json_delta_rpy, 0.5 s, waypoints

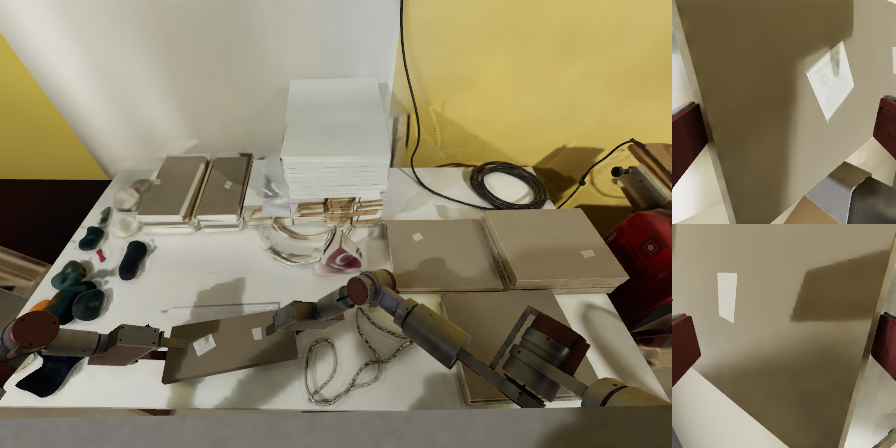R 398 147 96, 3 65 -76, 25 -74 -62, 84. L 348 429 103, 18 -61 -77, 8 -77 63, 84. Base. Head 0 50. Camera 58 3 934, 65 0 -76, -2 -100 -1

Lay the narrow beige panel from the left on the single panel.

{"right": {"position": {"x": 0.1, "y": -0.1, "z": 0.1}}, "base": {"forward": -1.0, "left": -24.7, "turn_left": 0.0}, "head": {"pan": 0.0, "tilt": -0.1}}
